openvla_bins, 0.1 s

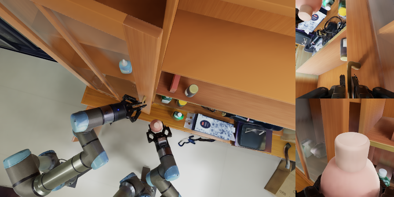R 49 158 1110, -23 -73 64, 97 -25 5, 73. L -24 29 870, 78 -21 59, -36 -92 17, 12. Camera 1919, 0 -18 -98

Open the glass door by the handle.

128 128 128 128 128 128 99 120 141 126 128 129 137 34
